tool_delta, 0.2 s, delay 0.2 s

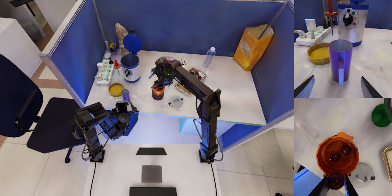R 79 769 555, -14 96 24, 85 -1 52, 25. L -151 841 474, -7 19 98, 100 -1 8, 74. Camera 916, -1 85 52, 100 1 0

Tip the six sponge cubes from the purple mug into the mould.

R499500501500500500494 L500500500500500500501
